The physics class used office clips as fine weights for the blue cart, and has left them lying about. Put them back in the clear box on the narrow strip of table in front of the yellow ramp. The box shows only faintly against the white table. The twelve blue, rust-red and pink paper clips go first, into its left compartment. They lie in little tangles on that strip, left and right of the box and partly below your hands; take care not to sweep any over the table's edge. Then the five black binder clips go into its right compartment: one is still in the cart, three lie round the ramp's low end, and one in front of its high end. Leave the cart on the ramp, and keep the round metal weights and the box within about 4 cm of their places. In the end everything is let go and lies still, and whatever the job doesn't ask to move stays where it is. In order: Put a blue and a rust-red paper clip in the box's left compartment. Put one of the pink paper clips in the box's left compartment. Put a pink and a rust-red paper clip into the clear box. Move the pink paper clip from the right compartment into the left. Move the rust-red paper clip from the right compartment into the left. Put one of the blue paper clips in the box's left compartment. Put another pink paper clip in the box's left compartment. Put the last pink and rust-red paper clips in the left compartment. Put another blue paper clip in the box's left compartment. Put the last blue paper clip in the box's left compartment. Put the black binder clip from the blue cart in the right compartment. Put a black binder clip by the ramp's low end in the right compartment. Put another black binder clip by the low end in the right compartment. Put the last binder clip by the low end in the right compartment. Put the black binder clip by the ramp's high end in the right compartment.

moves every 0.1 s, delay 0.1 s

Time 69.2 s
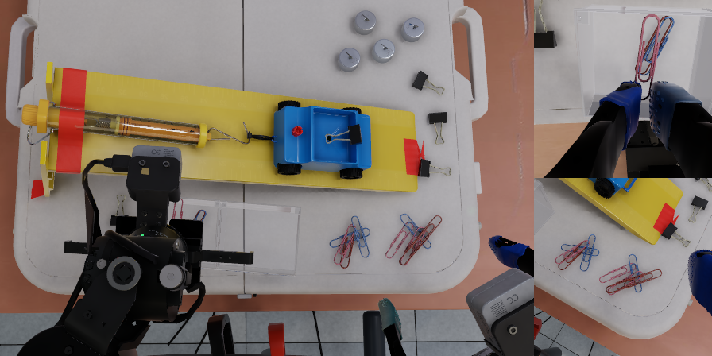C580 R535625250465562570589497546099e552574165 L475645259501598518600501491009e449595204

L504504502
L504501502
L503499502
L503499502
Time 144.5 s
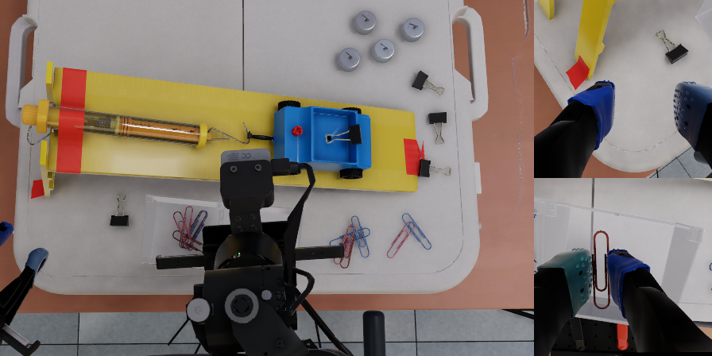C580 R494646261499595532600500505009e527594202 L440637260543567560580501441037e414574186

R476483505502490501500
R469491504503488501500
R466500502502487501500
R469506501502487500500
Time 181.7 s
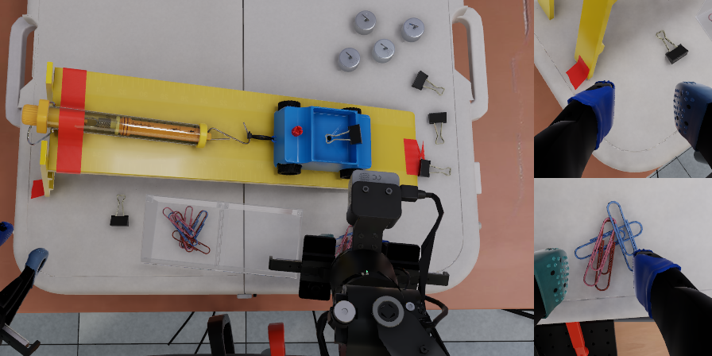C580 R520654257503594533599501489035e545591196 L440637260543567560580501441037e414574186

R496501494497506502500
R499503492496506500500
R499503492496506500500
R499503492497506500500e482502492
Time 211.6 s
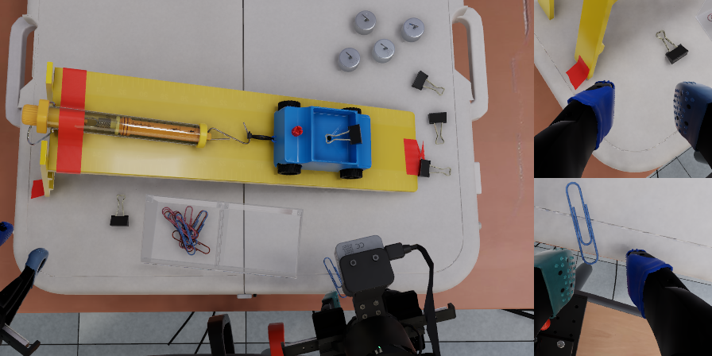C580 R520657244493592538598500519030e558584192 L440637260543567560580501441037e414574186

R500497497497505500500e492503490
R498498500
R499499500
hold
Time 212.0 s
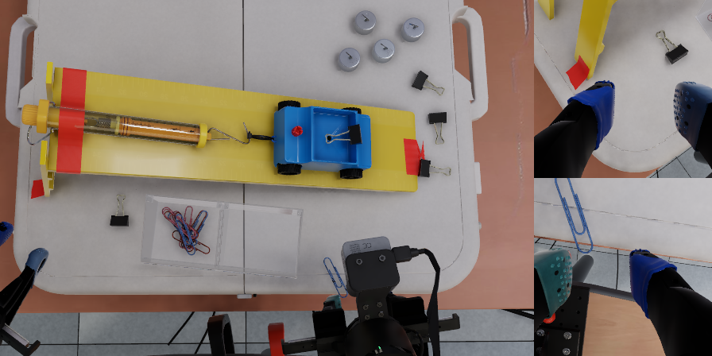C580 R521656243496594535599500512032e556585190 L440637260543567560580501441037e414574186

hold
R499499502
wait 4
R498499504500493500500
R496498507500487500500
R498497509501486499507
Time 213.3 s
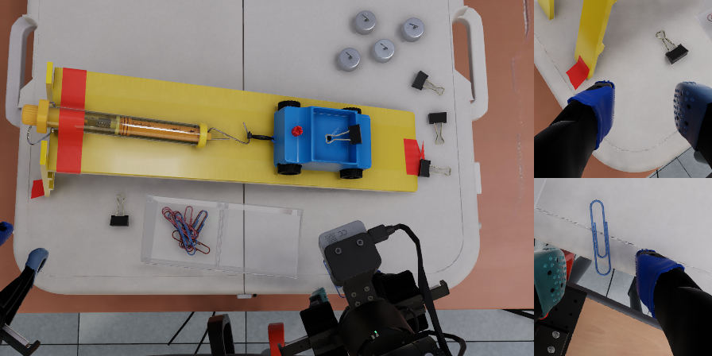C580 R517655246486593534594501535038e558584194 L440637260543567560580501441037e414574186

R501499506500490499500
R504501503500495498500
R504502501
R503502499
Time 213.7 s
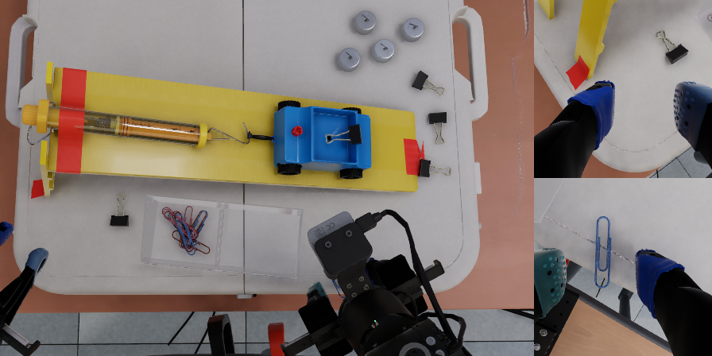C580 R517654248483593533590501545038e559584197 L440637260543567560580501441037e414574186

R503501499
R503501499
R503502499
R502501500
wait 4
R501503496499506500500
R502505492499513500500
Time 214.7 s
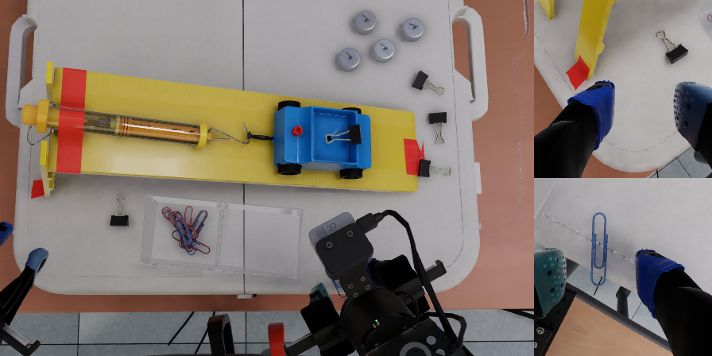C580 R518654248484593533590500544038e559584197 L440637260543567560580501441037e414574186

R501507488499516501493
R499507487500516501493
R500506487500516501491
R500506487499516501495
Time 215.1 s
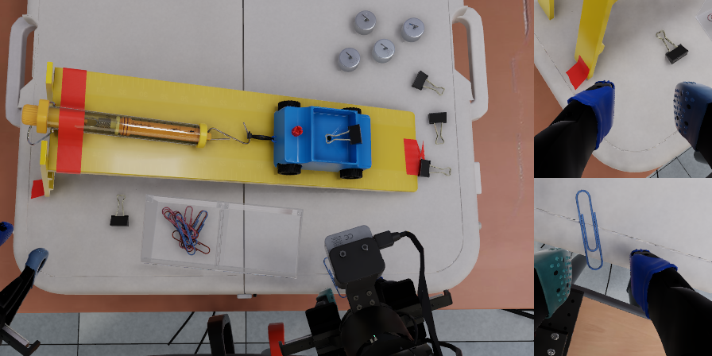C580 R519657245492593535597499524031e557585193 L440637260543567560580501441037e414574186

R499507491499510501500
R497508496500503501500e488505490
R498505500e490504492
R498502501
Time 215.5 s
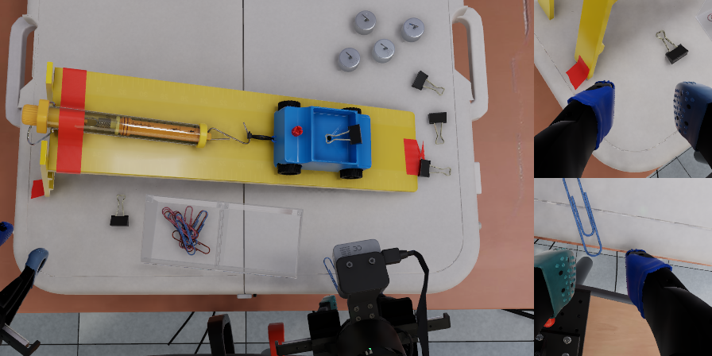C580 R520659243496593536599499514028e553586189 L440637260543567560580501441037e414574186

R498501502
R499500502
R498500501500501501481
R498499501500501501481
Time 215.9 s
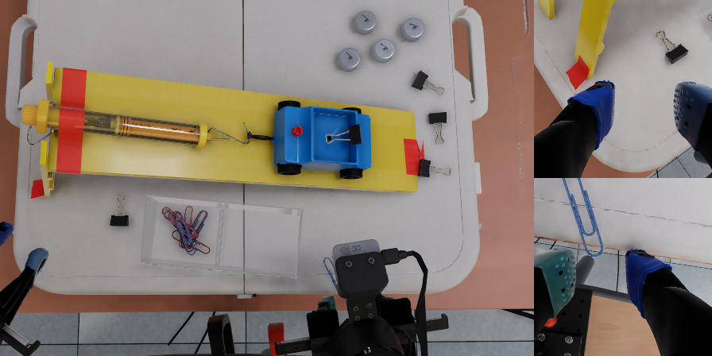C580 R519660243496594535599499513023e552587189 L440637260543567560580501441037e414574186

R498499501500500501491
R499500501
hold
hold
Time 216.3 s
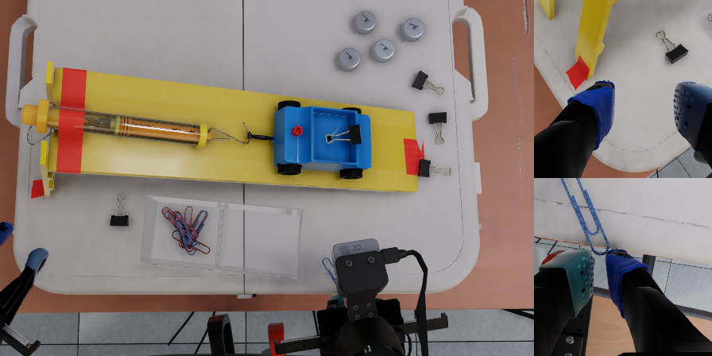C580 R519660243496594535599500513007e552587189 L440637260543567560580501441037e414574186

hold
R499493500
R500486499
R500480504e501498493
R502480506e499499494
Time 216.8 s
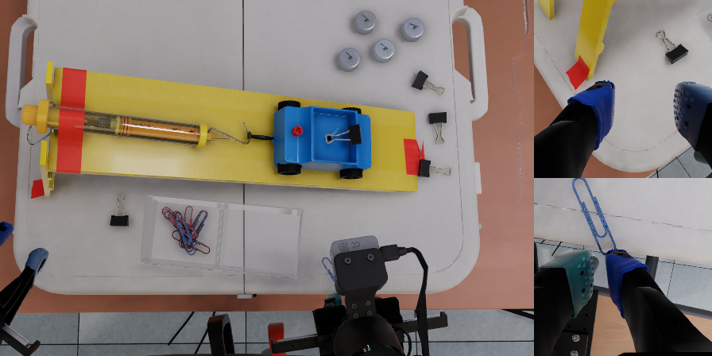C580 R518657243494594535599501513007e553587189 L440637260543567560580501441037e414574186

R499488504
R498495501
R499499498
hold
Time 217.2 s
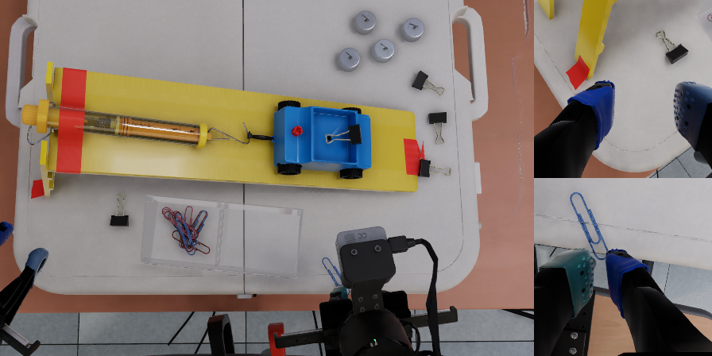C580 R519652245496594535599500512007e553586187 L440637260543567560580501441037e414574186

hold
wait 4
R498504503500493500514
R495508507500486500514
R496511510500484499508
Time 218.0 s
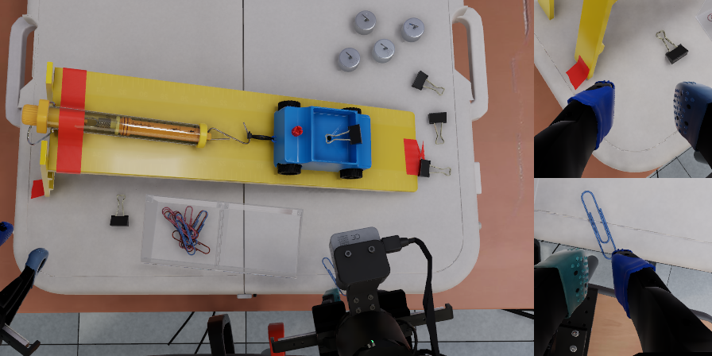C580 R518653245492594534598501519017e553586188 L440637260543567560580501441037e414574186

R496510511501484499500
R499509508501491499500
R502509504501497499500
R501507501
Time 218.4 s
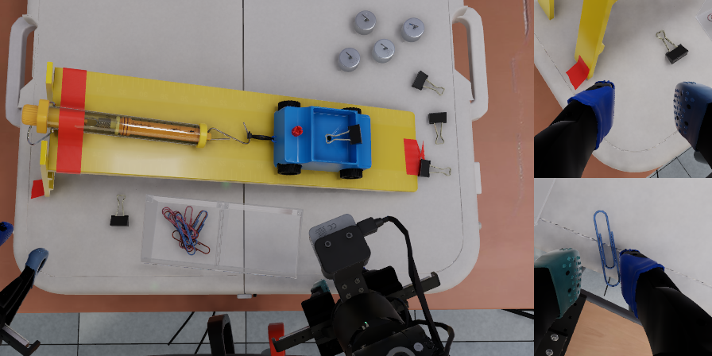C580 R516657248487594533594501535021e553587192 L440637260543567560580501441037e414574186

R499505501
R499504502
R499504502
R499504501
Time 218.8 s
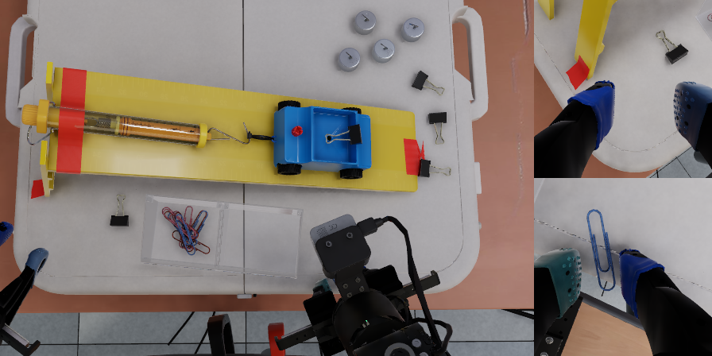C580 R517658248487594533593500536021e553587193 L440637260543567560580501441037e414574186

R499504500
R500504499499500500487
R501504498499500500487
R500503497499500500494
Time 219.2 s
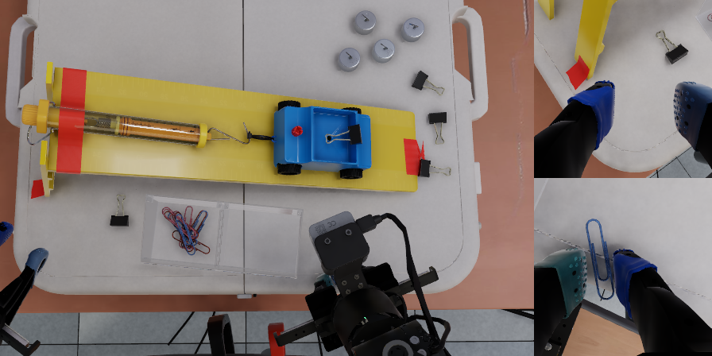C580 R517659249487593535593500536012e552588193 L440637260543567560580501441037e414574186

R501503497
R501503497
R501503497
R501502500499508499500
R501502502499516498500
R500502501499519499500
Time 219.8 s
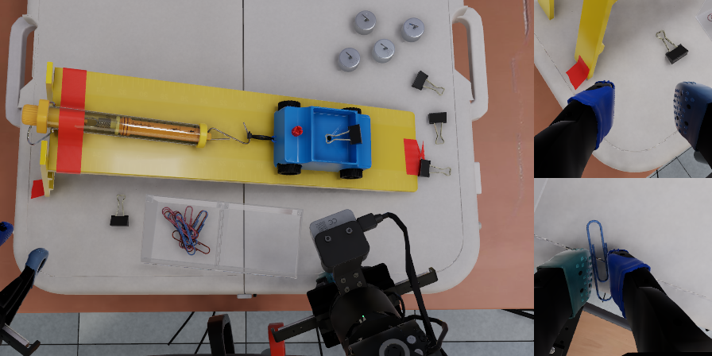C580 R516659250488593535594500533009e552588193 L440637260543567560580501441037e414574186

R501502500499519500500
R502502499498520501500
R503501499498520501500
R502501498499512500500e485503491
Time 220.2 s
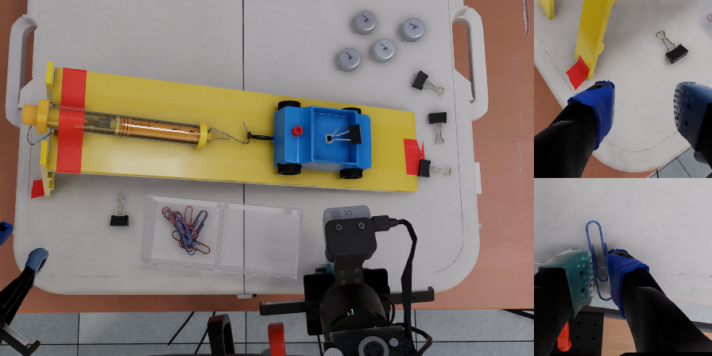C580 R517658251499593536600500503008e545590191 L440637260543567560580501441037e414574186

R501502497499504500500e490502493
R500502497
R501502498
R501502498
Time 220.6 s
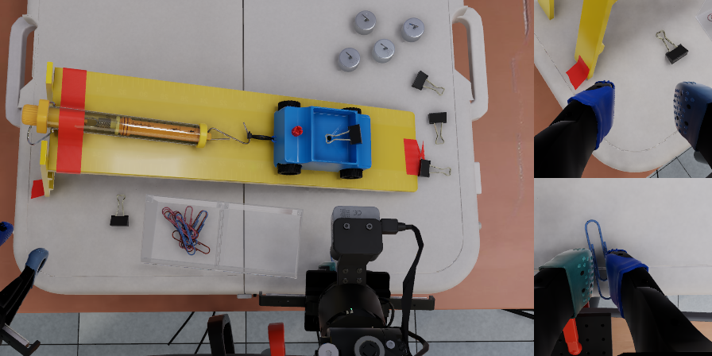C580 R517658251502593536600500495007e542591190 L440637260543567560580501441037e414574186

R500502498
R500501498
R500501498
R500499500
R500496502
R500496502500500500512
R499497503501500500512
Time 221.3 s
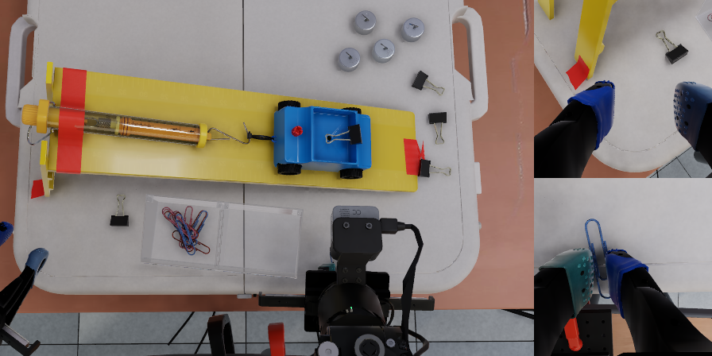C580 R517658250502594534600500495010e542591190 L440637260543567560580501441037e414574186

R500497504502500500507
R500497505
R500497504
R499497504
R499490505501500500511
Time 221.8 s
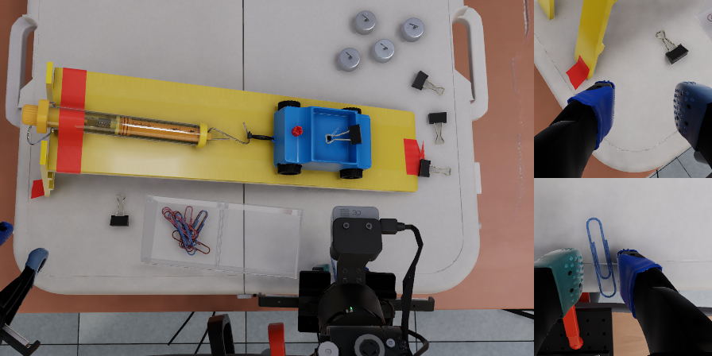C580 R517658250502594534600500495019e542591190 L440637260543567560580501441037e414574186

R500483506501500500511
R501487505502499500506e496500495
R501495503e494501495
hold
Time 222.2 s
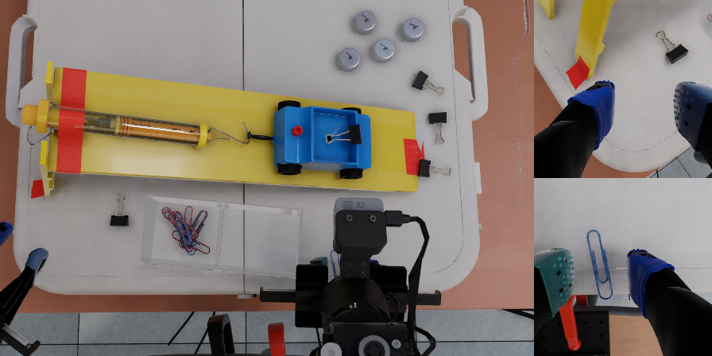C580 R518654252502593536600499496030e542591189 L440637260543567560580501441037e414574186

R498499500
hold
hold
hold
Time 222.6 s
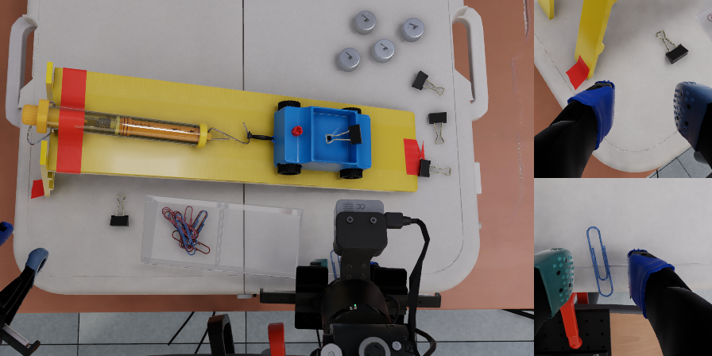C580 R518654252502593535600499495030e542591189 L440637260543567560580501441037e414574186

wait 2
R499504495500495500491
R499507492500491500491
R502508490499492500495
R503508493499493499500
R503508496500492499500
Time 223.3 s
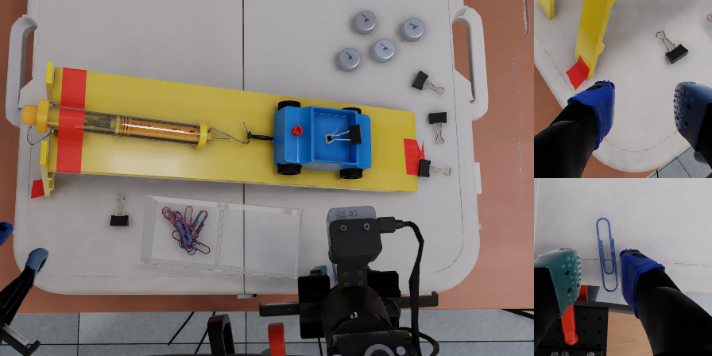C580 R516655250498593536600501504021e543591188 L440637260543567560580501441037e414574186

R502507498500495499500
R503505499
R501505500
R501505501
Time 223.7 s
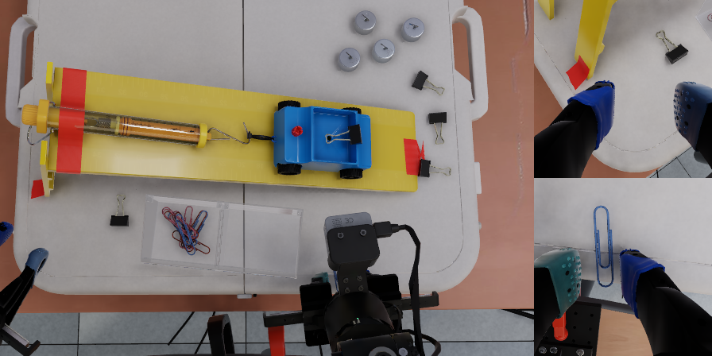C580 R517658249496594535599501510021e544590188 L440637260543567560580501441037e414574186

R501505500
R500504500
R500504499499500500487
R501504498498500500487
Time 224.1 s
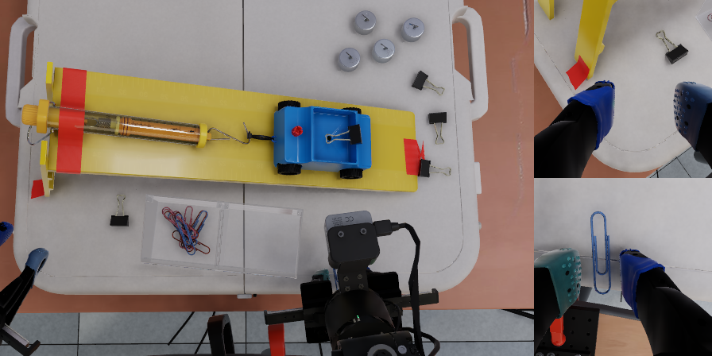C580 R517659250496593537599500510018e544590188 L440637260543567560580501441037e414574186

R500503497498500500494
R500503497
R500503497
R500503497
R501502497499502499500
R501500498499504499500
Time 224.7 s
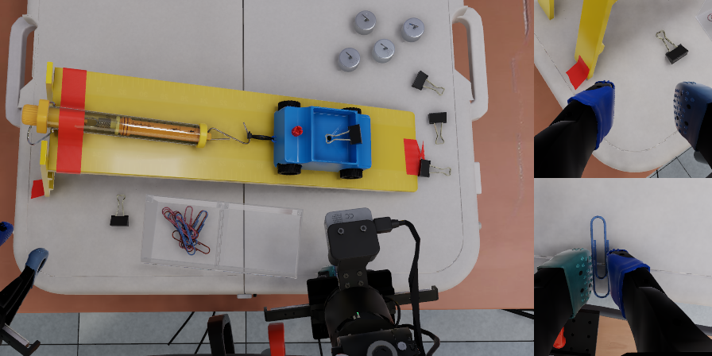C580 R517659250496593537600500510009e544591189 L440637260543567560580501441037e414574186

R500500498
R500501498
R501501498
R501500498
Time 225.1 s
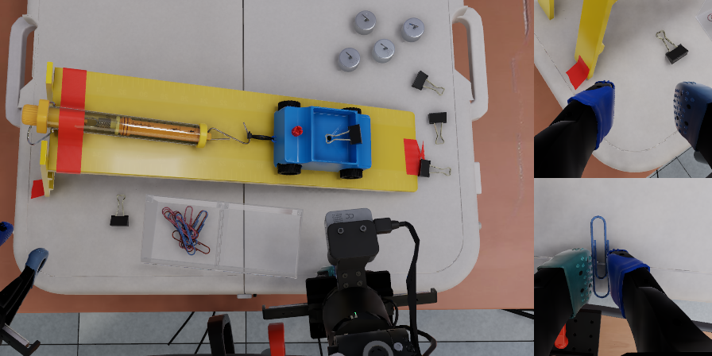C580 R517659250498593536600500508009e543591189 L440637260543567560580501441037e414574186

R501500498
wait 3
R500501497
R500500495
R500500496
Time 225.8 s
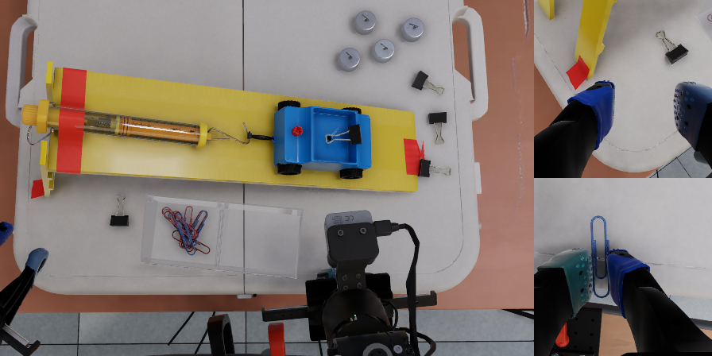C580 R517659249498593536600500507009e543591188 L440637260543567560580501441037e414574186

hold
R501498501
R500496502
R500496503501500500511
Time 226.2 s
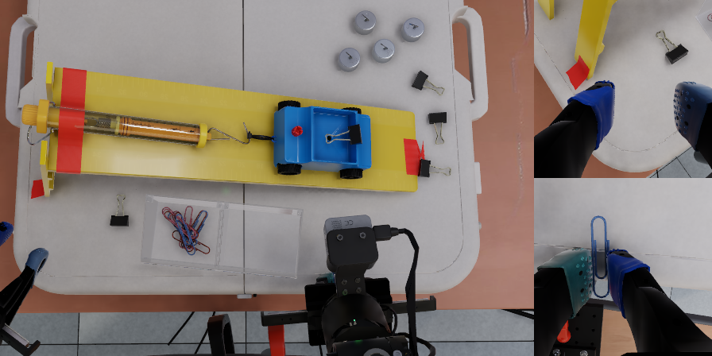C580 R517659248498594535600500507009e543590187 L440637260543567560580501441037e414574186

R501497504501499500511
R501498504502499500506
R501497505
R500497505
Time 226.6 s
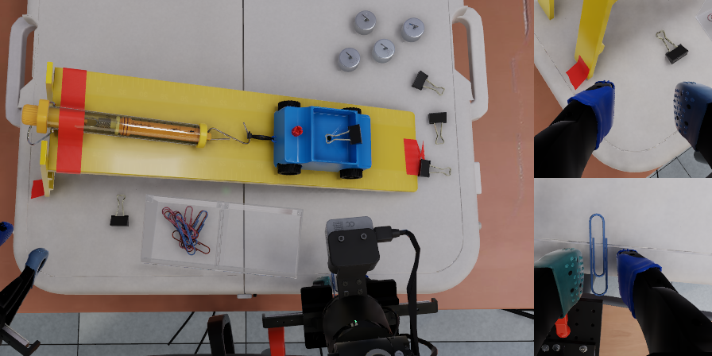C580 R517659247498594534600500507019e543590187 L440637260543567560580501441037e414574186

R500498505
R500497500502500500514
R501496495501500500514
R501497492500499500507
R502498492
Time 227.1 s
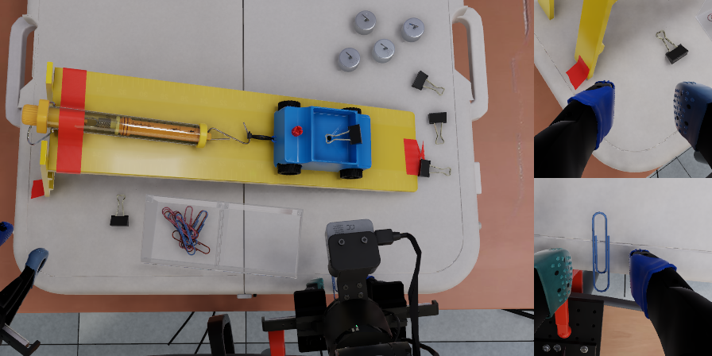C580 R517657247497594535600501507032e544590186 L440637260543567560580501441037e414574186

R501498492
R501498492
R501497493
R501498496
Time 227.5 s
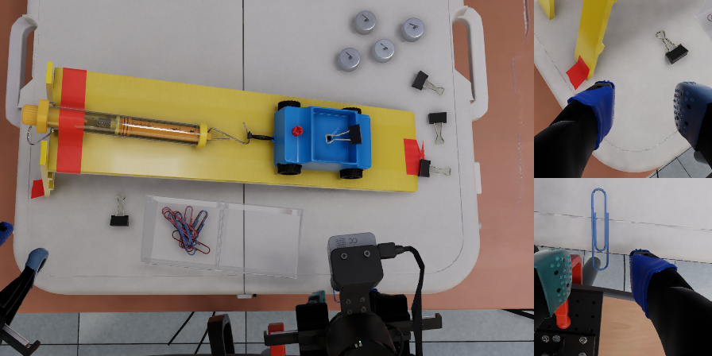C580 R517657243497594535600500508032e545589184 L440637260543567560580501441037e414574186

hold
hold
hold
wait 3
R499503499500499500489
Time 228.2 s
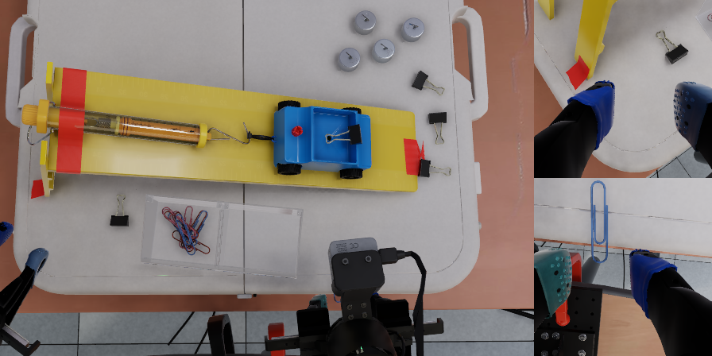C580 R517656243497594535600500508032e545588183 L440637260543567560580501441037e414574186

R499507498500499500489
R499509498500499500494
R499510498
R497506500
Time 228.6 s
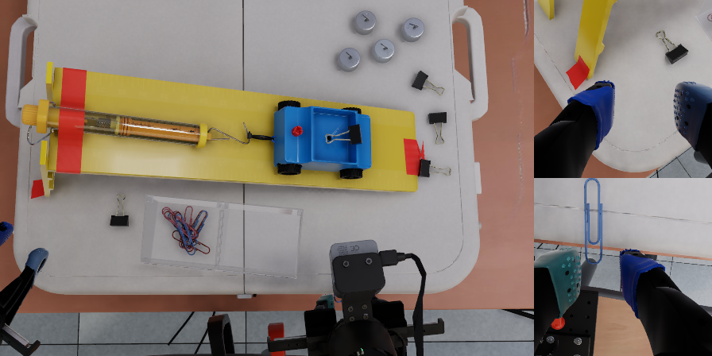C580 R518658243498593536600499509022e545588183 L440637260543567560580501441037e414574186

R497503502
R497500504
R497500503
R498501501499500501487
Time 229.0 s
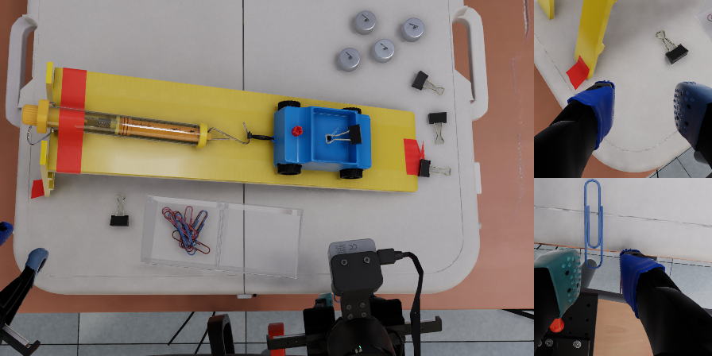C580 R518659243498593536600499509022e545589184 L440637260543567560580501441037e414574186

R498501500499500501487
R498501500499500500494
hold
hold
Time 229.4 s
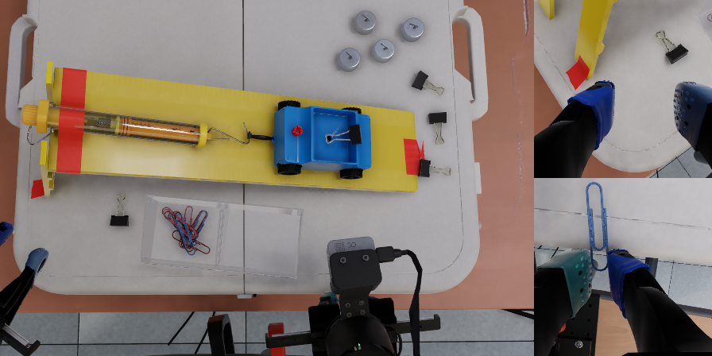C580 R517659243497593536600500509009e544589184 L440637260543567560580501441037e414574186

hold
R500494499
R500487498
R500480504
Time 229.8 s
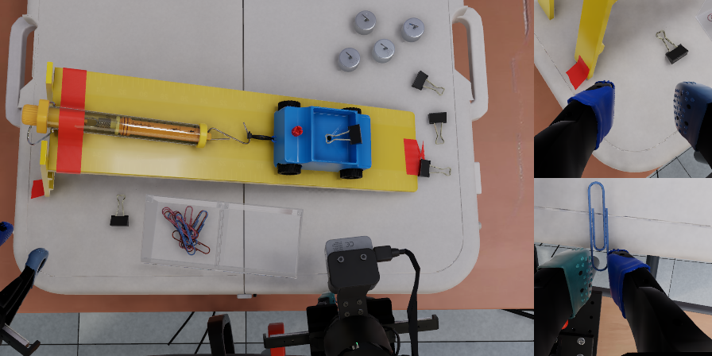C580 R517658243497594535600500509009e545589184 L440637260543567560580501441037e414574186

R501479507
R501486507
R501494504e497500497
R502498502e496500497
